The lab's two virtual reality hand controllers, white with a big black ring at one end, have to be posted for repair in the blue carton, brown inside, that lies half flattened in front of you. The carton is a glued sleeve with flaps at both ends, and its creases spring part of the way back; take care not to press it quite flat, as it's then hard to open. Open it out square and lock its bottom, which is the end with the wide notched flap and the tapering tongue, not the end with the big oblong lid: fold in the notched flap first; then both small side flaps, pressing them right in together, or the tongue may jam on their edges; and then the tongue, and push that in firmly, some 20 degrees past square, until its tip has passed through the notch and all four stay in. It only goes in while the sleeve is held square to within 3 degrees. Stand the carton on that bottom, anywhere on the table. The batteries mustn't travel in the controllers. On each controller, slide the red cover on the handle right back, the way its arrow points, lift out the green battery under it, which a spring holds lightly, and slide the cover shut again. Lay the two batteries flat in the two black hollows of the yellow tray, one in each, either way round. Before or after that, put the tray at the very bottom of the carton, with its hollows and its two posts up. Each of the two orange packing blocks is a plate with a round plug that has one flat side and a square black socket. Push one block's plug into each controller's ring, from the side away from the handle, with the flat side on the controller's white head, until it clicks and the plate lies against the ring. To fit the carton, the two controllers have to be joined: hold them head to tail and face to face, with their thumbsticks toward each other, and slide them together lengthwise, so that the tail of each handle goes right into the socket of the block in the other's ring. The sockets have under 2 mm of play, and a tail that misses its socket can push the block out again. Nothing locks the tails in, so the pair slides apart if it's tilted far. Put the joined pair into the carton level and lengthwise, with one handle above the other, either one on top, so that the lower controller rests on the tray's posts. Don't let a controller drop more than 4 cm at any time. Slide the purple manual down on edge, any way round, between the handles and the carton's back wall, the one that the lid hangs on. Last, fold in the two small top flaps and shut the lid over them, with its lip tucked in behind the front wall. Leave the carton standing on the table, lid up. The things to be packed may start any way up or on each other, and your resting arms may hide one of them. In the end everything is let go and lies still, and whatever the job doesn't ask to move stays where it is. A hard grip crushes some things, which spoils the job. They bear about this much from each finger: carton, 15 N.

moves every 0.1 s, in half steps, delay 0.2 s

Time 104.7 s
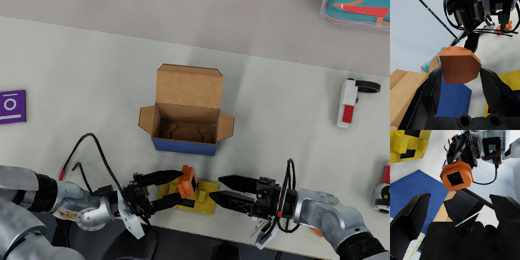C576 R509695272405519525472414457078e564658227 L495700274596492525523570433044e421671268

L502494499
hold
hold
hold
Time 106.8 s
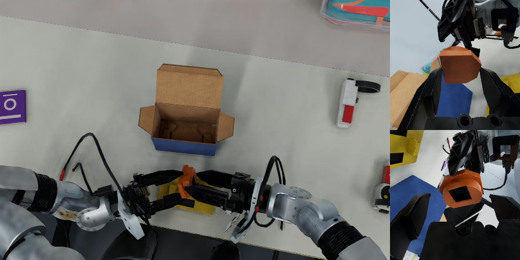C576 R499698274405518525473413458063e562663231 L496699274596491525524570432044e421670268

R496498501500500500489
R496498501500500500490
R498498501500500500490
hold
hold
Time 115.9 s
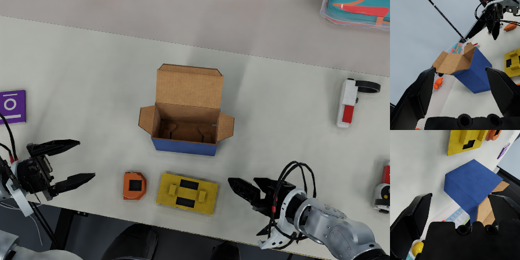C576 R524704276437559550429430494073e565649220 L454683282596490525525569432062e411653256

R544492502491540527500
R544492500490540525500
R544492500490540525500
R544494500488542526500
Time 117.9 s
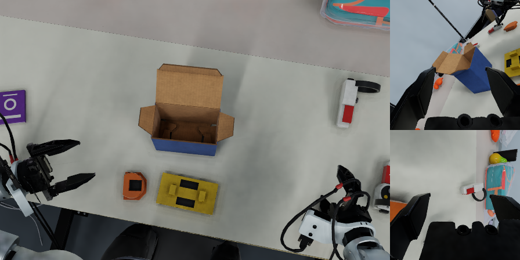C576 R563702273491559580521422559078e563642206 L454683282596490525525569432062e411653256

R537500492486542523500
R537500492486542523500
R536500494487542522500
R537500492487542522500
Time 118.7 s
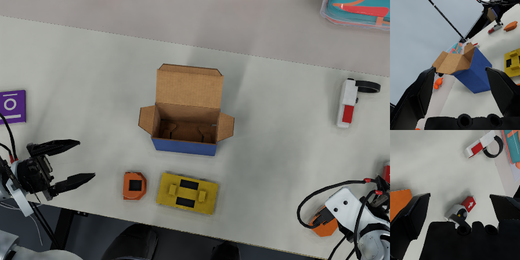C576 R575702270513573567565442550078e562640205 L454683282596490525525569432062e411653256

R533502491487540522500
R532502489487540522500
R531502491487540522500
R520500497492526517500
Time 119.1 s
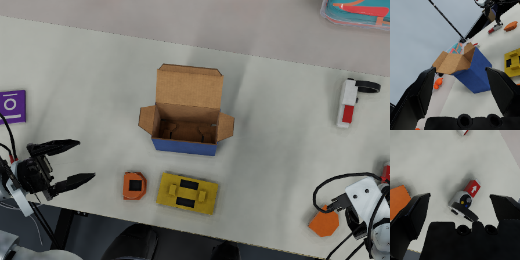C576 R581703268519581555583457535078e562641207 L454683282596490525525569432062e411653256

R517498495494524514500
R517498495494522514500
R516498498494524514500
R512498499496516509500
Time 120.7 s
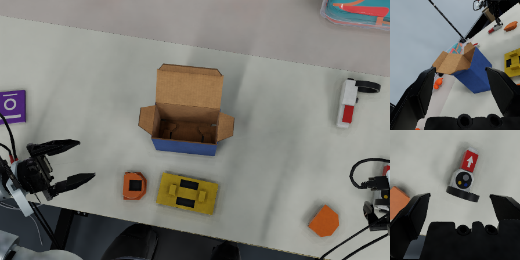C576 R589703265518591538597478507078e564643213 L454683282596490525525569432062e411653256

hold
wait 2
R509502493496514509500
R516504489492526517500
R513504488492524515500
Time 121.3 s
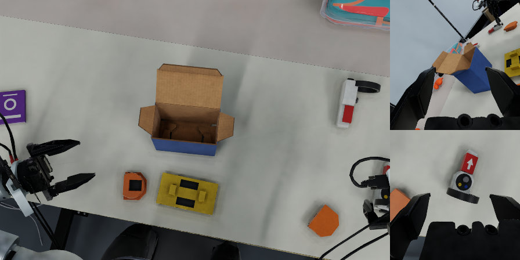C576 R589703265517591538598479505078e564643214 L454683282596490525525569432062e411653256

R511502487492522515500
R508502485492522517500
R509502487492524517500
R508502485492526517500
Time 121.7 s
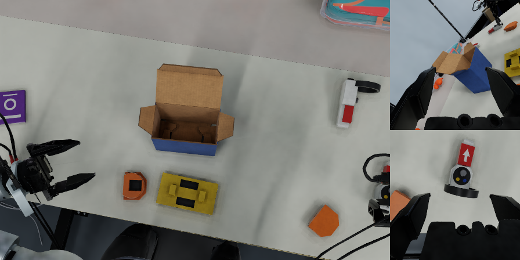C576 R591704264513594531599489492078e564644217 L454683282596490525525569432062e411653256

R506504484492526517500
R506504484492524517500
R503502489497516511500
R504500493497508505500
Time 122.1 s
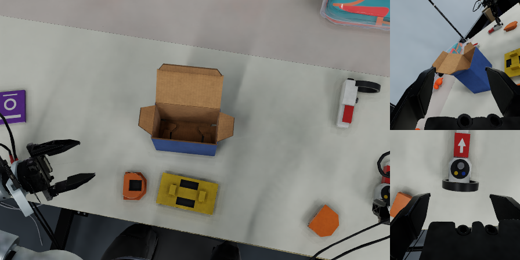C576 R592705262508597525597498477078e564645220 L454683282596490525525569432062e411653256

R503500495
R503500495
R501500496
R501500496
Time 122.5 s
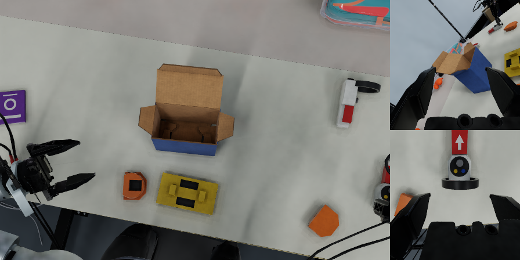C576 R592705261506597525597500474078e564646221 L454683282596490525525569432062e411653256

R501500496
hold
hold
hold
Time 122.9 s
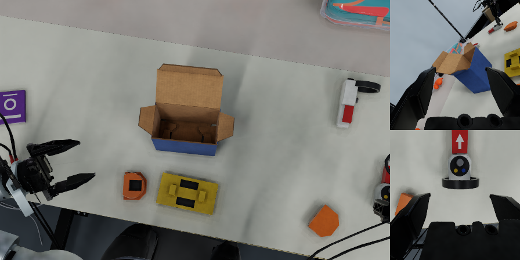C576 R592705261506597524597500474078e564646222 L454683282596490525525569432062e411653256

hold
hold
R504520507502500499500
R506536515
R507542519504500499500
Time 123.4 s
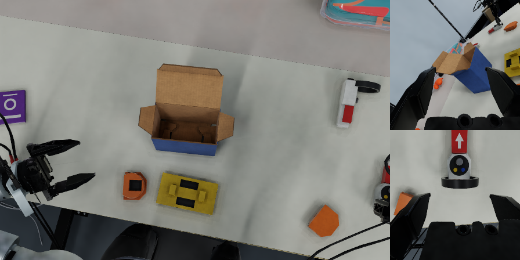C576 R592705261506597524597500474078e564646222 L454683282596490525525569432062e411653256

R505534517
R506528513
R503524512
R502518508
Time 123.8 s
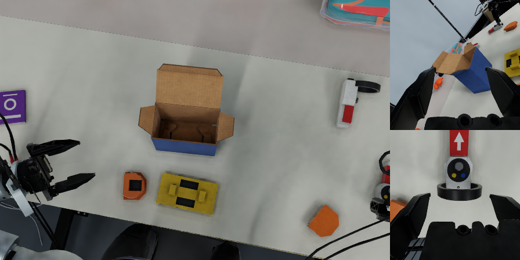C576 R593712263507597524597499475078e564650225 L454683282596490525525569432062e411653256

R502516506
R500518506
R500520506
R500518506
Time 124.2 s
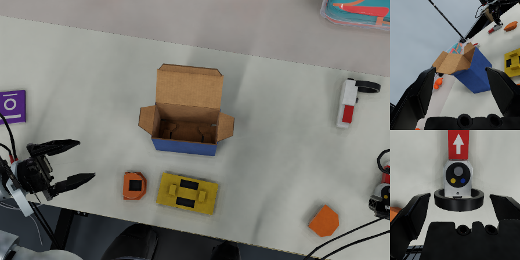C576 R594715264508597524597498475078e564652226 L454683282596490525525569432062e411653256

R499512504
R499506502
R498504501
R499504502
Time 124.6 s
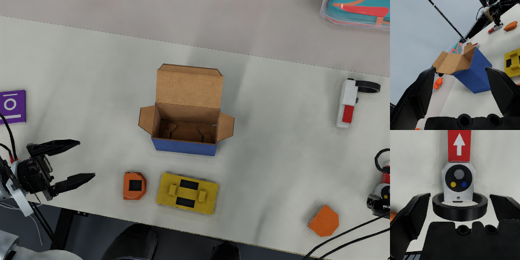C576 R594717265508597524597498475078e564654228 L454683282596490525525569432062e411653256

R499504502
R498502501502500501472
R498502501502500501472
R496500501501500502485
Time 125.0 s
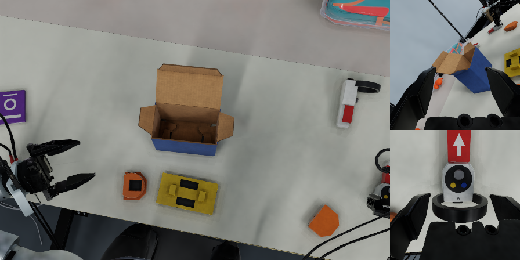C576 R594717265508597525597499475072e564654228 L454683282596490525525569432062e411653256

R499500502501500502490
R498500501500500500489
R498500501500500500489
hold
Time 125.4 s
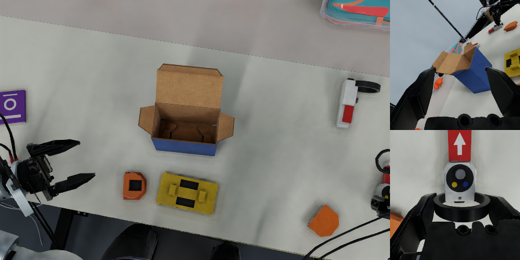C576 R594717265507597525597499475061e564654227 L454683282596490525525569432062e411653256

hold
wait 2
R486474502504494505490 L519510495514500505500
R471448502507490509490 L540522489527498509500
R476454503506492507490 L533516493522496506500
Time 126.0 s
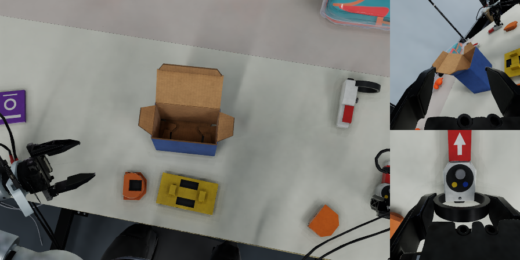C576 R594717265507597525597500475061e564653227 L454683282596491525524570433062e411653256

R457474503510486512490 L533516493505486511500
R435488505514478519490 L537520492491476519500
R446488509514482515490 L532514495491478513500
R439490511515478519490 L529514498482480509500
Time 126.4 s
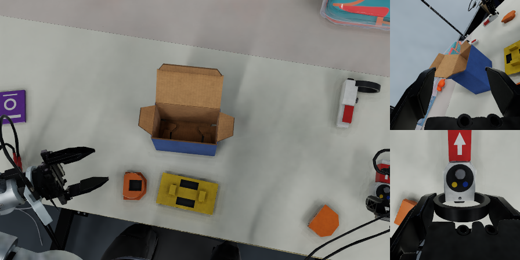C576 R586711264496595530598509483061e565649222 L461687280595498530520578440062e411651254

R430488511518476522490 L526516495472482510500
R446488509515482517490 L519512495475486507500
R441486512517480516490 L519510495470488504500
R432486510520478519490 L521512494463490502500
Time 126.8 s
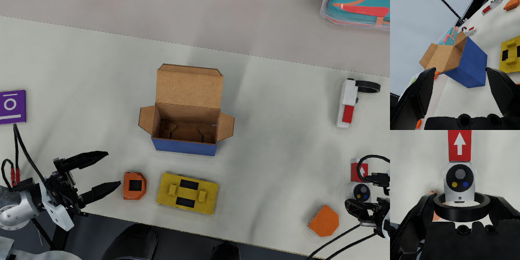C576 R576710265481591536598522496061e565647217 L465689279591509540522572434062e411646252

R446488507517482516490 L517508495471492500500
R441486510517480518490 L517508495468494498500
R432484510518478522490 L519510493465496499500
R446488507515482517490 L513506494470496498500
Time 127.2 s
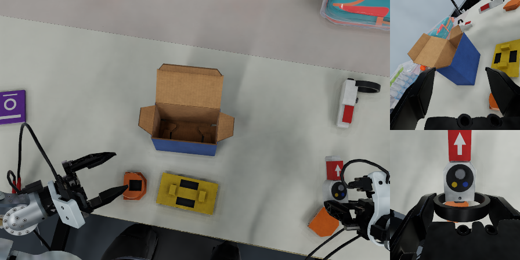C576 R566708266467585541594532509061e565646214 L468691278589518541523560423062e411645251

R441486506515482519490 L515506494468498496500
R433486504518478520490 L516508491461500494500
R447488502515484517490 L515504494469500494500
R441488504515482519490 L515502494471500491500
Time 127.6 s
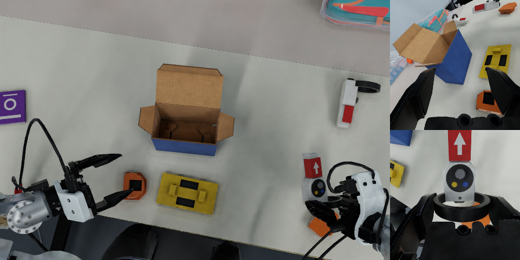C576 R555707266452577543588541524061e565646213 L470693277589526538524543413062e411644251

R433486504518478522490 L518504491466504489500
R445488503513482517490 L515502494472504489500
R439488504515480519490 L515500496470504488500
R431488505517478522490 L517502493467506486500
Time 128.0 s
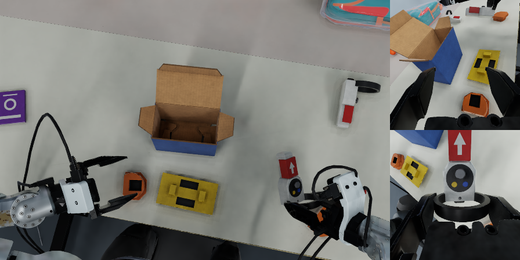C576 R545705266439567543579548537061e565647213 L472695276590529532525525407062e411645251

R441490504514482519490 L513500496474504488500
R440488502515482519490 L514500498473506487500
R430486501518478522490 L515502496469510484500
R442488499514480519490 L514500498477508486500
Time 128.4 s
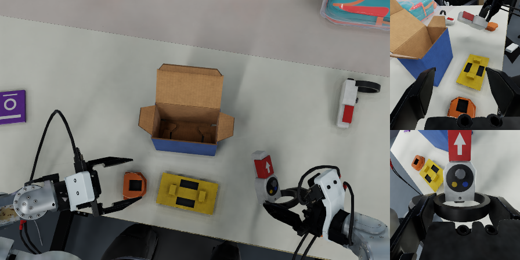C576 R536704267429558541571553548061e565649215 L474695275592529525524509403062e411647252

R442488499515480517490 L512500499477508486500
R434488500518476520490 L513500496472510481500
R442490499515480517490 L512500499477508484500
R442488499515480517490 L512500499477508484500
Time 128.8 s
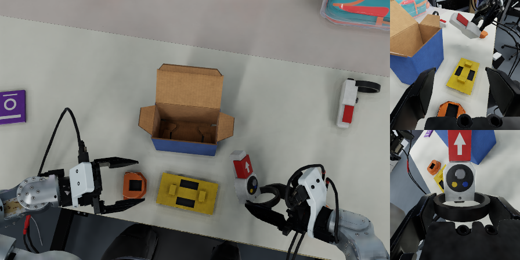C576 R524702267417543536556557561061e566653217 L476696274596523514517488402062e410651254

R432486500518476520490 L513502496474512480500
R442486499515480517490e495520528 L512500497479510483500
R448486500517482516490e493518529 L508500498481508483500
R448490498515482517490 L509498495480510481500
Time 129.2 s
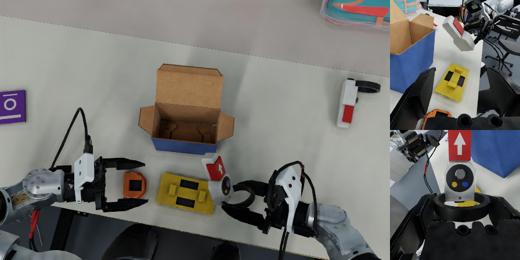C576 R515701268410532529543557570061e565658221 L478697273599515507511474404062e411656256

R445492496513482517490 L512500497482510480500
R456490498514484513490 L510500499485508483500
R462492496511486511490 L508498500488508485500
R466492497510486512490 L508496500490508486500
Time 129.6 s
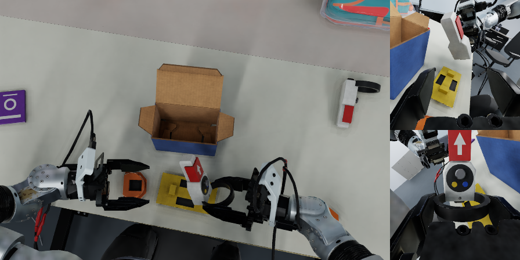C576 R505700268404520521529554579061e564662227 L479697273600505500502461408062e411661257

R472492497509490510490 L506496498492506488500
R477492498508492508490 L506496498495506489500
R479490498508492506490 L506496498495504491500
R479490500508492506490 L506496498495504491500
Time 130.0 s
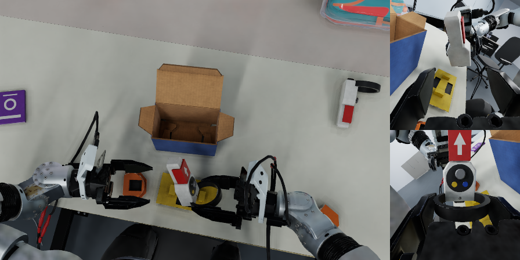C576 R501700268402515517522553582061e563665229 L480698272600499497497456410062e412664258

R485492498508494506490 L506496498496504493500
R489492499507496504490 L510498497489508482500
R493492498505496503490 L513498496480514474500
R493492498 L510498499486510479500
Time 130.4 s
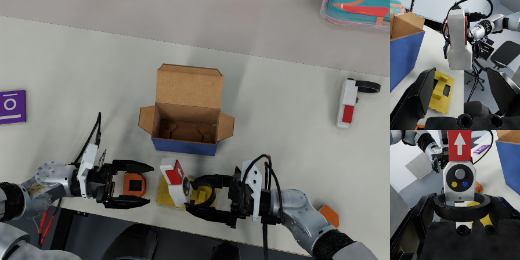C576 R499699268402512514518552584061e562667231 L480698272600493495492453412062e413667259

R495492497 L502496501493504491500e501518496
R495492497 L502494501e498508492
R496494499 L506492498
R496494499 L508490498505504495500
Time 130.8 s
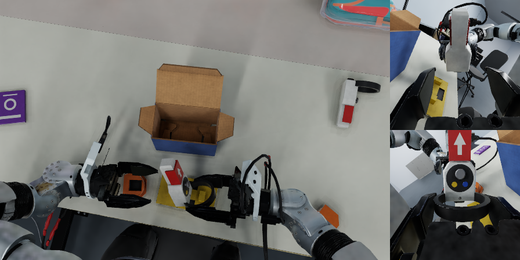C576 R498699268402511514518552584061e562667231 L481698272599485493486446417062e414671259

R498496499 L507492496503504495500
L505494496
L502496499
hold
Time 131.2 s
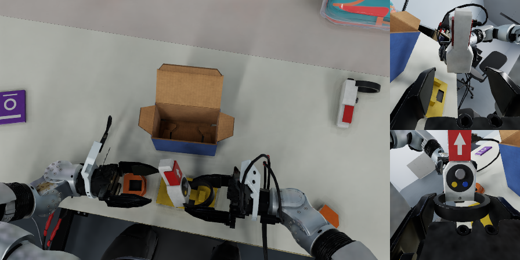C576 R498699268401510513516551584061e562667231 L482698272598483493485447417062e414671259

hold
hold
hold
L520496497501500502500
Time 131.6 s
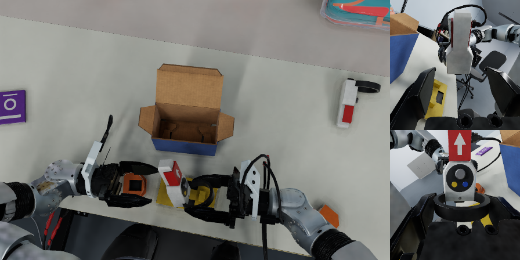C576 R498698268401510513516551585061e562667231 L482697272598482492484448416062e414671259

L536492496503498503500
L542490493501498504500
L535494492
L529496492
L525496493
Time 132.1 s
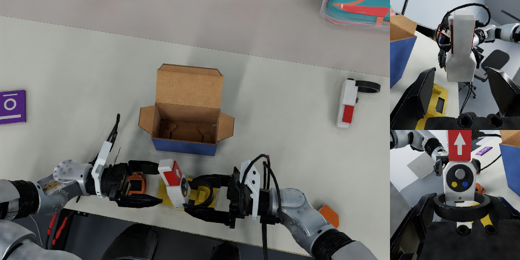C576 R498698268401510513516551585061e562667231 L487696272599485493486449415062e415672260

L517498495
L515498496
L515496496
L517496495
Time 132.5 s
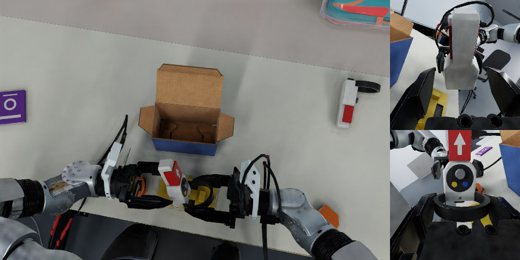C576 R498698268401510513516551585061e562667231 L491696271599485493486449415062e416673261

L517496495
L511498495
L507498494
L503498495500500500466
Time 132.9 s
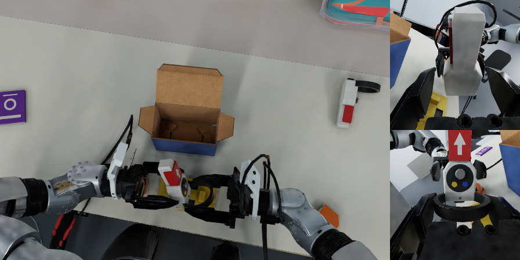C576 R498698268401510513516551585061e562667231 L494695271599485493486449415062e417674262

L503498497500500500466
L501498498500502500480
L501498498500500500487
L501498498500500500487
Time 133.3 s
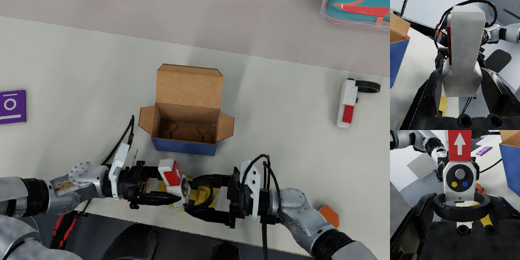C576 R498698268401510513516551585061e562667231 L494695271599486493486449415042e417674262

L501498498500500500487
hold
hold
hold
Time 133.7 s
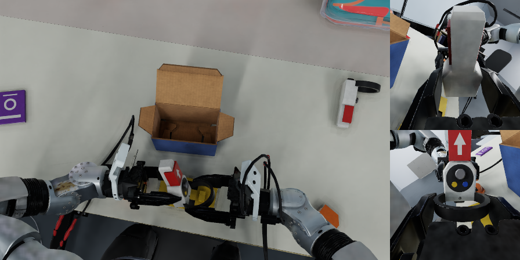C576 R498698267401510513516551585061e562667231 L494695271599486493487449415042e417674262

hold
R498502501500500500519
R498500501500500500519
R500500500500500500513
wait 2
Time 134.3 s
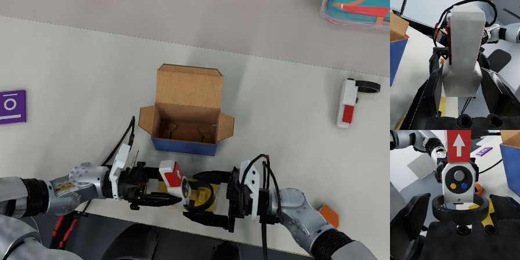C576 R498698268401510513516551585079e562667231 L494695271599486493486449415042e417674262

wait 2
R532498495
R560496492
R579494493
R534506501513498496488 L482494503511502511490
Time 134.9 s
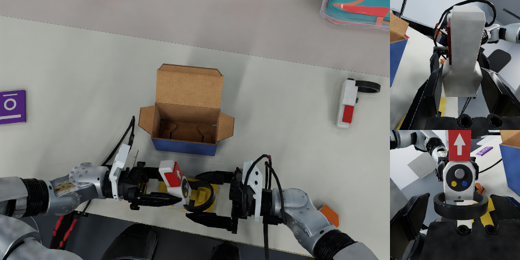C576 R502698267401511512516550585080e562667230 L494695271599486493486449415042e417672262

R492518510525496491488 L464486506522504521490
R479518508520496490494 L454486505531506529490
R493510504509500493500 L457492502531508529490
R477516508516498491487 L455502502531508529490
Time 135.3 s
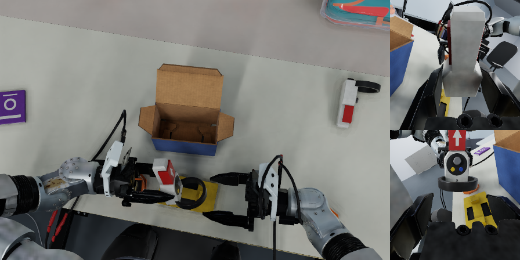C576 R505699267401513511516541590068e562666229 L489694272600498491490458410042e414666261

R456526512530494488486 L455508504531508531490
R440534516539490483484 L454518506531506531490
R441536518542490480490 L452524507530506533490
R445534519538492481495 L453530509527506532490
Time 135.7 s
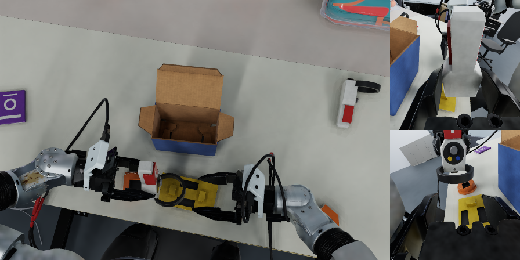C576 R499702269402517510515530594054e561669232 L481694273598516487492472404042e412657258

R454530515535494484500 L456532512525504530490
R462526513527494486500 L464528512521502523490
R479516506516496491500 L470526510518500520490
R492510502507498496500 L474524511513500517490
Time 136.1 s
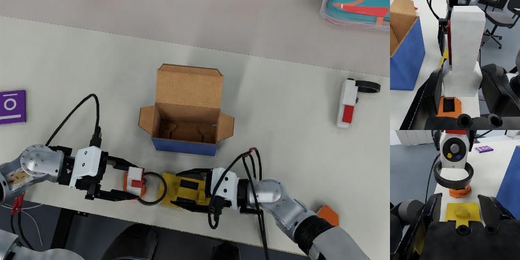C576 R490708272403524510512507599046e557674237 L474699273593535486491486401042e411652256

R500504500 L477524508511500516490
L480522510508498512490
R498502499 L482518509507498511490
R498502499 L482518509507496511490
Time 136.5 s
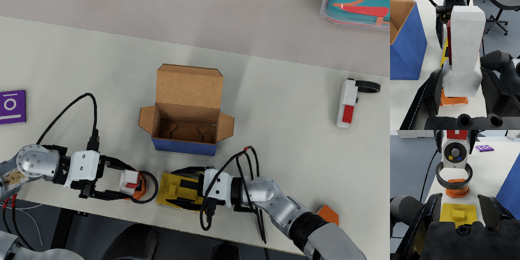C576 R488709272404526510511501599046e555675238 L470703274589544487489493401042e411651255

L482518509507496511490
L481516507507496511490
L486512508504496507490
L489508507502496506490
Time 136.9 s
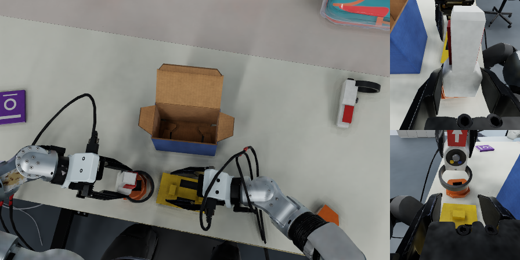C576 R488709272404526510510501599046e555675238 L469705274587548488489496401042e411651255

L491506507
L493504504
L493502506
L493502506
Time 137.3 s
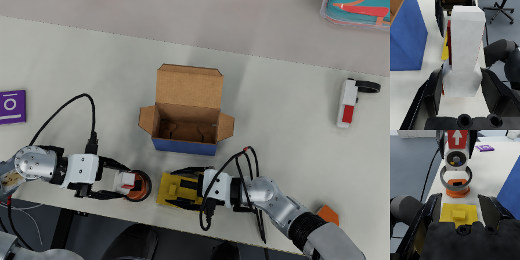C576 R488709272404526510510501599046e555675238 L468706274586550489489497401042e411651255

L495502504
L495502504
L497502503
hold
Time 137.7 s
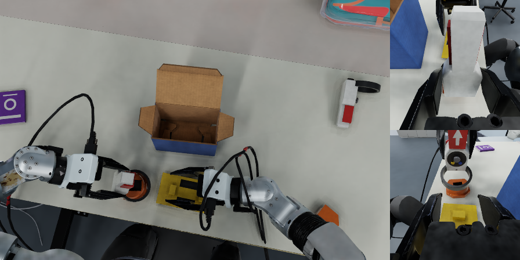C576 R488709272404526510510501599046e555675238 L467706275586551489489497401042e411650255

hold
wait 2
L503502503501490502490
L504506505503480503490
L504512499501482504490
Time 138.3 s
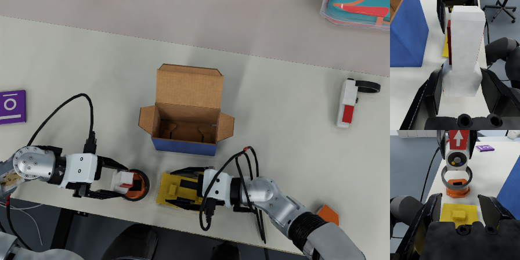C576 R488709272404526510510501599046e555675238 L467707275585551491491497400042e411650255

L505518495499490502490
L502522493
L502524493
L500518494
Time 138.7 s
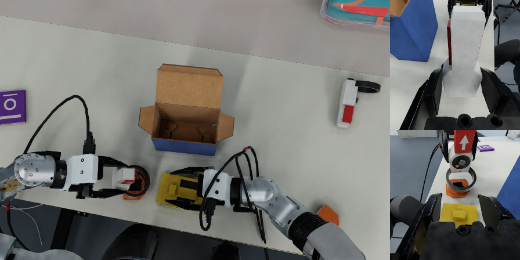C576 R488709272404526510510501599046e555675238 L467708277585553501502499400042e411650254

L501510496
L494504493
L490504492
L486504494
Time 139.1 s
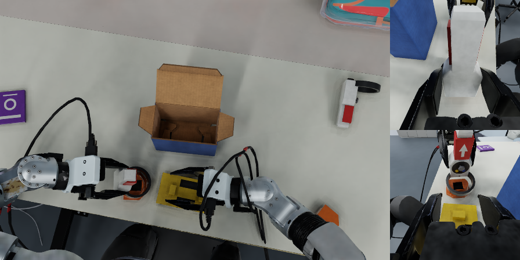C576 R488709272404526510510501599046e555675238 L467710276585553501502498400042e411651255

L482502495
L482506495500502492490
L484508496500500484490
L487510497499500475490
